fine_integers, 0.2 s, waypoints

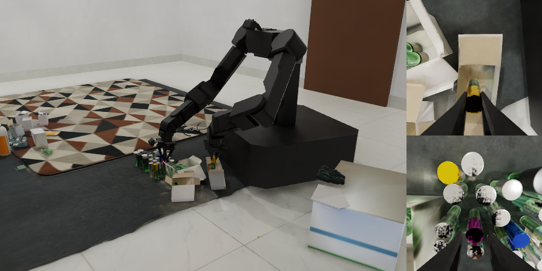R 504 -118 85, 16 5 -99, 34 -94 0, 33. L 313 91 138, -4 -30 -95, -98 18 -1, 18. Camera 954 1681 879, -33 -88 -34, -94 35 0
50415,-11828,8547,-30601,-5309,-2570,3323,31257,9062,13768,18566,-22280,2989,1800

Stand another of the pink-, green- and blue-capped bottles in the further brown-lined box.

50531,-11814,7864,-30617,-5272,-2560,3384,31195,9362,11353,18747,-22295,2787,1058
